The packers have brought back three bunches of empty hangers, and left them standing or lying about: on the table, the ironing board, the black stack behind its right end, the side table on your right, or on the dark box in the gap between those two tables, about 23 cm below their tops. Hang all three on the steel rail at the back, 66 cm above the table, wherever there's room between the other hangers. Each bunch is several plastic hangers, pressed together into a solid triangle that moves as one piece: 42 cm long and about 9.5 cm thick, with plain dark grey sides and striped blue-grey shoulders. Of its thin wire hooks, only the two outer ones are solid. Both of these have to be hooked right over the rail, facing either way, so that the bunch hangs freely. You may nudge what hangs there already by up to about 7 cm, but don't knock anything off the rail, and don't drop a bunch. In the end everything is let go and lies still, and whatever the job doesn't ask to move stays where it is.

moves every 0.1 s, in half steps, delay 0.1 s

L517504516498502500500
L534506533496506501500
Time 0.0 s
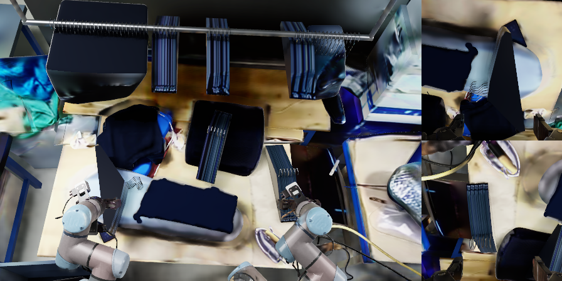C564 R591831348502587549400502502088 L406832350500589546400499501088

L569514566492510501500
L600518593490516500500
L628526615488518500500
L648532628488520500500
L659534635488520502500
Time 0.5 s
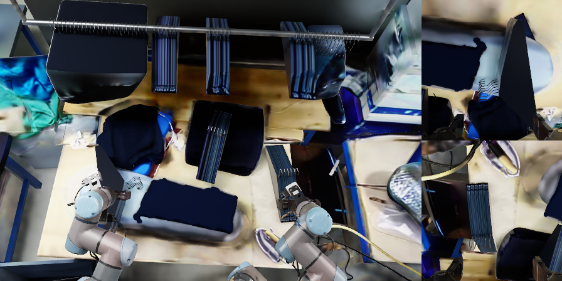C564 R591831348502587549400502502088 L419835362502591541400499508088

L667536635490518502500
L670536637492518501500
L672536637494516501500
L674538636496514503500
L674538636498512502500
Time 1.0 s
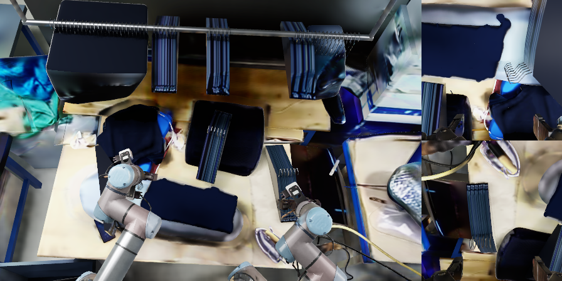C564 R591831348502587549400502502088 L444840382505593537402499517088

L673540634500512502500
L673542634502510502500
L675542632504510499500
L675544632506508499500
L675542632510508496500
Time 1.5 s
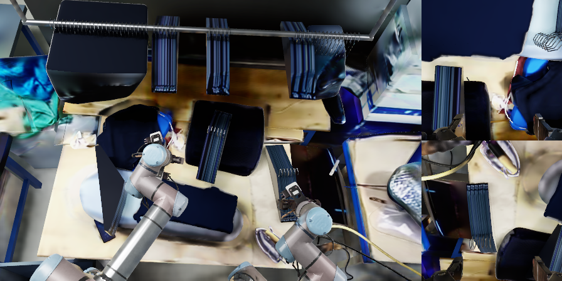C564 R591831348502587549400502502088 L472847405507593537403498523088

L677542632512506496500
L677540632514506496500
L677538632515504494500
L675540632515504494500
L675542632517504491500
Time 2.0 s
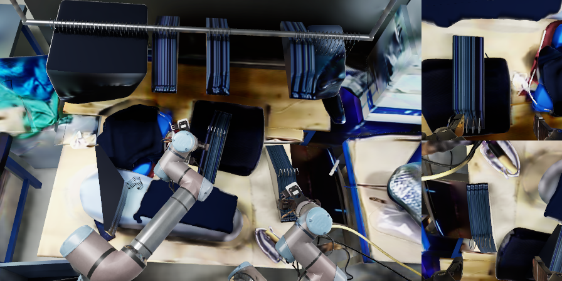C564 R591831348502587549400502502088 L498853425510590543403499526088

L647566624513502494500
L618590615511502494500
L582600596508500497500
L553602579
L533576553
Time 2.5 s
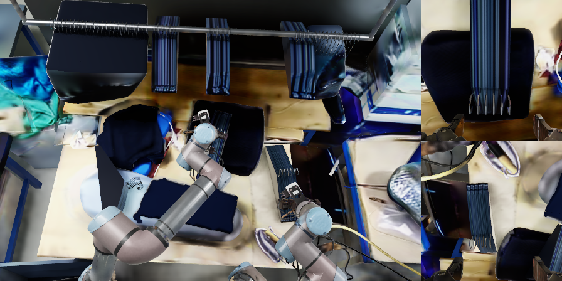C564 R591831348502587549400502502088 L514864440513587548404500527088

L518550534
L507528519
L504514510
L501506506
L501502504
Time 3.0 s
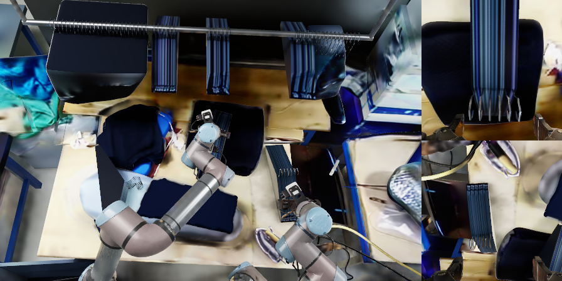C564 R591831348502587549400502502088 L516870444513587548404500526088

hold
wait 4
L507514505
L512528510
L515542518
L516550524
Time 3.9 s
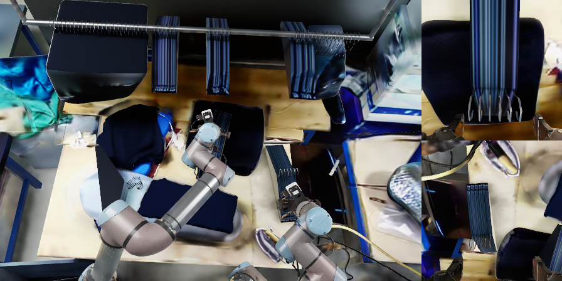C564 R591831348502587549400502502088 L517872445513587548404500526088

L514554526
L513554528
L509554529
L509554529
L508542523
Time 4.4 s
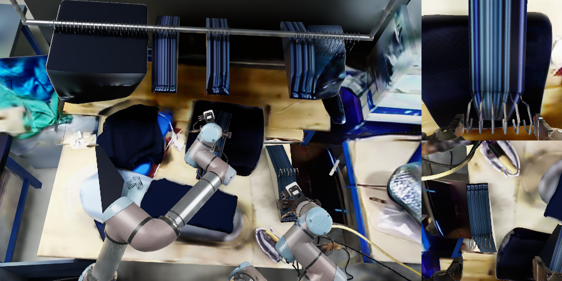C564 R591831348502587549400502502088 L519880449513587548404500526088

L504530515
L504518510502500500460
L503510506502500500460
L502506502502500500460
L500506500
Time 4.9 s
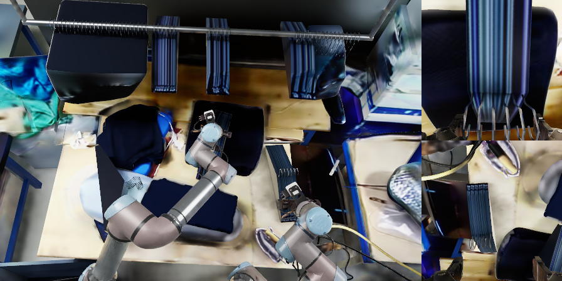C564 R591831348502587549400502502088 L520883451513586549404500526080

L500506498500500500460
L500504498498500500460
L500504498498500500460
L500504498
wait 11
R506506499495506507500 L500480498
R514514498490512512500 L500456498
R527528494480526526500 L502420488500504500490
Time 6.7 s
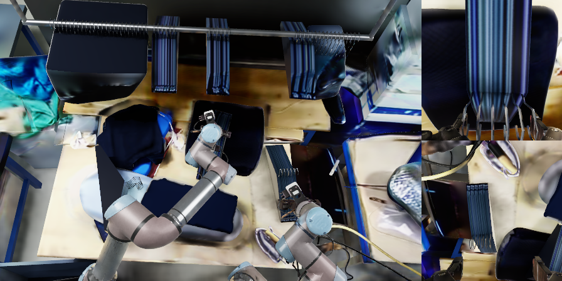C564 R591831348502588548400500503088 L520883451513586549404499526081

R541540491469538535500 L505386479500508500490
R548550486461550545500 L512372433500524498490
R554556483454558552500 L519374390500540498490
R553558479448562555500 L524384348500554498490
R551558478446564557500 L528396319500564500490
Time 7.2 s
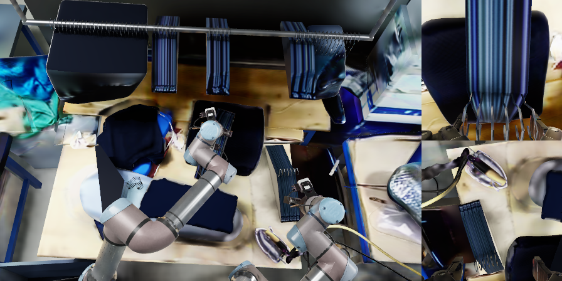C564 R598839346489595529407480531088 L521866440520587546408500540081

R545554477442564558500 L532400307500572500490
R539550476440564556500 L535402300500578500490
R533546477438564556500 L540398303500586498490
R529542479438562554500 L542394309500592498490
R526538486436562555500 L551388348500596498490
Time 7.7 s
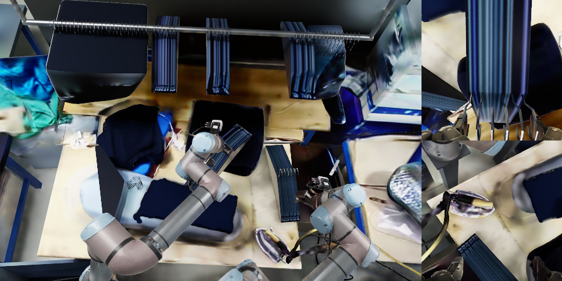C564 R604847342466594507431471567088 L527852411536587534432500574081

R523534490436562553500 L558382383502600498490
R520530499434560553500 L565378411501600496490
R519530507432558553500 L569372426503602491490
R519528517432558553500 L567376423503600491490
R520530525430556554500 L565382413500598490490
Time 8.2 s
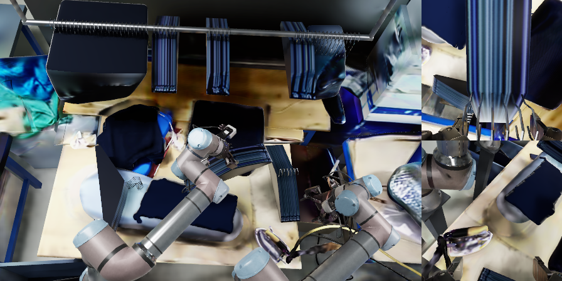C564 R607851342443582492460482590088 L536836398549586513474500597081

R519530533428554554500 L557396424501586492490
R519532542427552552500 L549410438501574492490
R518534548425550552500 L534436458499552494490
R517536554423548553500 L522458474499532496490
R513536559421546553500 L512474486500518498490
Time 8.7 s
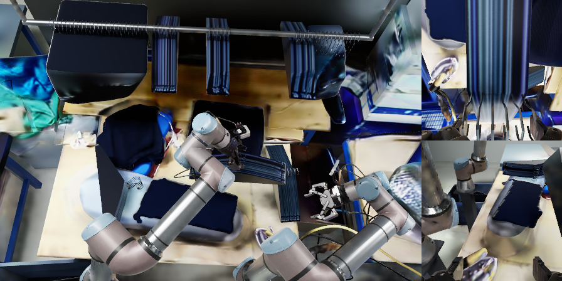C564 R610856347420558484489511599088 L543824389553584493513500599081

R510536561419544553500 L505484493500508498490
R506534564419542551500 L503488495
R502530564417540552500 L501492496
R498524565415536552500 L500494498
R496520563415534552500 L500496498
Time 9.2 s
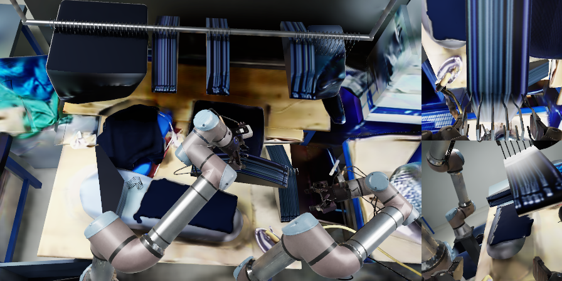C564 R610861357405527486502550587088 L544822388553584491516500599081

R494514564413530552500
R492508562413526552500
R490502562411522553500
R490498562411520553500
R490494564411516553500
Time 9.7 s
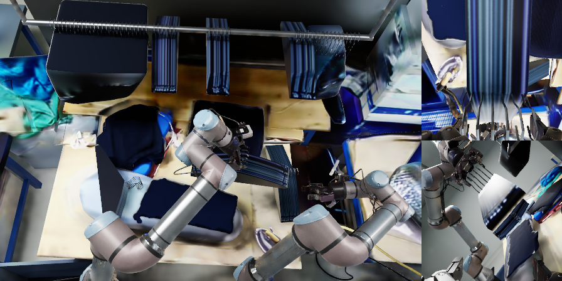C564 R609863366400495496494583556088 L544822388554584491516500599081

R492492564411514553500
R484486565413510550500
R474482565417508550500
R456476554435506539500
R440474542454504528500
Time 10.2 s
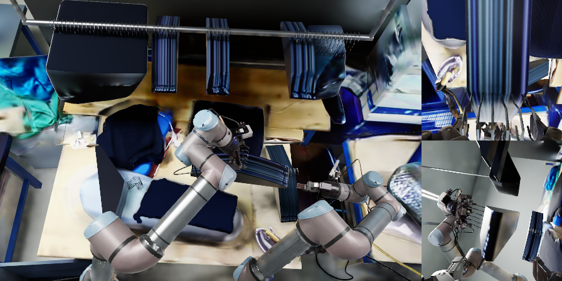C564 R606860375405470511472595517088 L544822388554584491516500599081

R448480529472502517500
R462486516485500508500
R475488508494500503500
R486494504
R492496501
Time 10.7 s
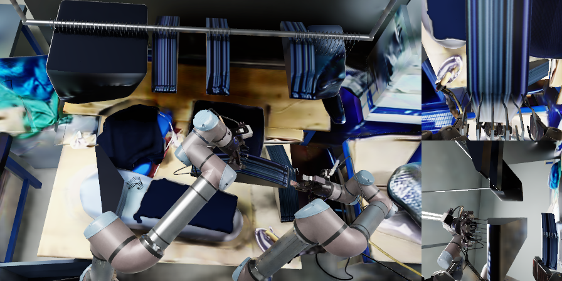C564 R600858379407465515466594506088 L544822388554584491516500599081

R496496501
hold
hold
hold
hold
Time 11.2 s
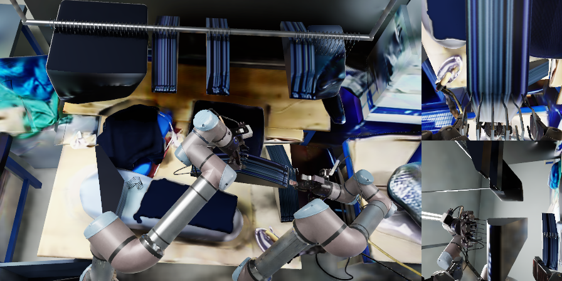C564 R600858379407465515466594506088 L544822388554584491516500599081

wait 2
R484500501
R466498501500498502500
R446492503
R430486505
R422480506
R420476509
R423474510
